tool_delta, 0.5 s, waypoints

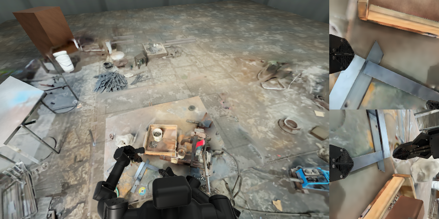R -67 1252 442, -66 53 53, 63 -1 78, 0. L -251 1265 535, 34 94 1, 6 -1 -100, 2. Camera 1299, -2 73 68, 100 3 0

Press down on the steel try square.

R487509446495504503500 L469490493501472501498
